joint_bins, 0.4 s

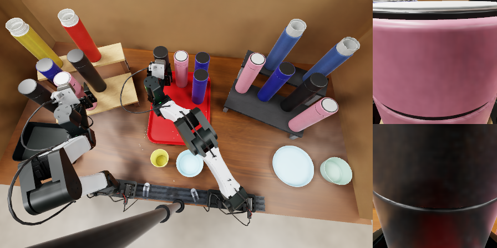R joints 43 147 103 39 45 2, 558 108 151, 100 -3 -7, -3 -100 1, 64. L joints 29 81 22 55 -1 1, 355 433 213, 88 47 -8, 47 -88 0, 93. Camera 16 -48 866, 34 2 -94, 10 -99 2

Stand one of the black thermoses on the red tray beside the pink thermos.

128 127 127 128 128 128 62 128 127 129 126 128 128 255
